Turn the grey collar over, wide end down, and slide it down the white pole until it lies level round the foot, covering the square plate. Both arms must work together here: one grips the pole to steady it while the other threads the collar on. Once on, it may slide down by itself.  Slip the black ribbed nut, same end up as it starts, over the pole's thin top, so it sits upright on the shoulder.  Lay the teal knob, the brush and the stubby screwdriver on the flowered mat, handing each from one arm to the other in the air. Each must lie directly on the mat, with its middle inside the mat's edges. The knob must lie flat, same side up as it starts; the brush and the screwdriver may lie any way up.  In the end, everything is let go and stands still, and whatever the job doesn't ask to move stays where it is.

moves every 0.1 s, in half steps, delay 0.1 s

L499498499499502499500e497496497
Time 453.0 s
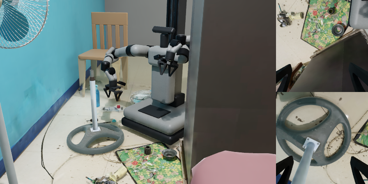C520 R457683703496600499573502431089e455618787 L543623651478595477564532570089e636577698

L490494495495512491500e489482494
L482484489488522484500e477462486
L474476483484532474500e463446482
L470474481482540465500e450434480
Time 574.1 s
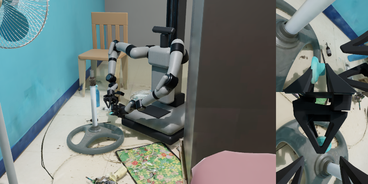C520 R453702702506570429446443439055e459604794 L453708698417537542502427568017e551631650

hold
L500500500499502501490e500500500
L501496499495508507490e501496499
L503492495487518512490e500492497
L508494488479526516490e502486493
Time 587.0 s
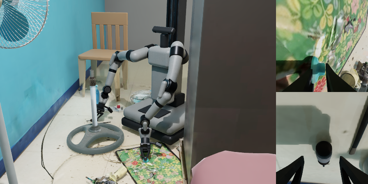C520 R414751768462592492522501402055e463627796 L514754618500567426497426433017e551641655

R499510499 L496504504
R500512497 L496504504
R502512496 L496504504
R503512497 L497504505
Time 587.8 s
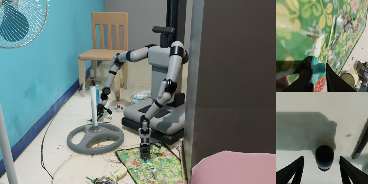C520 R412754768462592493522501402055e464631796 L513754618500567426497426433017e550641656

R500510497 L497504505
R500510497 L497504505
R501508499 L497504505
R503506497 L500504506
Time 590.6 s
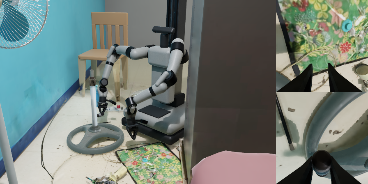C520 R431731740495594467532470410025e459612795 L494730648514597480534477409024e549625648

R537446437485492484490 L464450535531478502500
R539446435484492482490 L463448539532478503500
R537446437484492482490 L461446540534480505500
R539444435484492482490 L464444538532480503500
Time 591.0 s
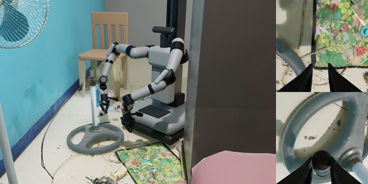C520 R439722729509591459532458415025e458609794 L487721656513599506549499413024e547623648

R538442431484492485490 L464444538532480503500
R539444433484492485490 L464442538534482505500
R542444433482492483490 L465442536534482505500
R542444433482492483490 L466440534534482505500
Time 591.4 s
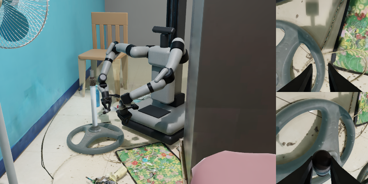C520 R447712719521585452532448421025e458607793 L480710665507594532561521423024e545621648

R545444433484492485490 L464438535534482505500
R546442434484494485490 L466438534534484505500
R549444437484494485490 L467438532534484505500
R547444439484492485490 L466440531534484505500
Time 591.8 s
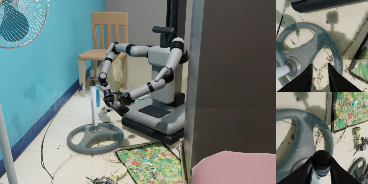C520 R456702707532577444529436429025e458608792 L473699672498583555569541440024e544620648

R548444440485490484490 L464442529534484505500
R547444439484490485490 L462446529534484505500
R547444439482492483490 L463450531534484505500
R532462461489496488490 L479472519521490503500
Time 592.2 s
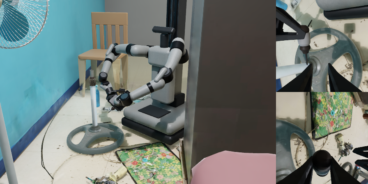C520 R465693696543567439525427437025e457611791 L465688678488568573573556461024e543621648

R514482482496498496490 L494490505506498500500
R502492496 L499496496
R502494496 L497494497
R500494497 L499494499
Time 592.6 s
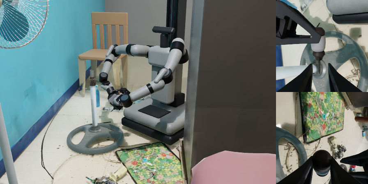C520 R468690692546563438523424440025e457613790 L464686680485563576574558466024e543622649

R500494497 L499494499
R500494497 L499494499
R500494497 L499494499
R499494499 L499494499
R499494499 L499494499
R500494497 L499496499
R500494497 L500496500
R500494497 L500496500
R500494497 L500496500
R501496499 L500496500
L500496500
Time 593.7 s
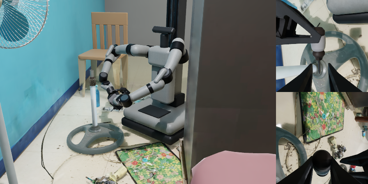C520 R467690692546563438524424440025e457613790 L464686680485563576574558466024e543622649

hold
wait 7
L496512514500500500530
L492522526500500500530
L493528531500500500518
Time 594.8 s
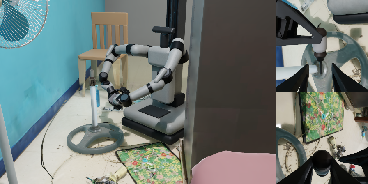C520 R468690692546563438524423440025e457612790 L463686681486563576574558466043e543622649

L494520524
L496516517
L495518515
L496518517
